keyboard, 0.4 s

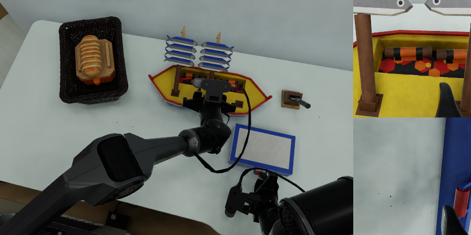R 228 761 112, 16 72 68, 16 -70 70, 27. L 91 729 367, 3 56 83, 99 8 -9, 40. Camera 823, 0 93 37, 100 0 0

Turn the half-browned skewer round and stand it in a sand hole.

L> d3 f1 s1 x1
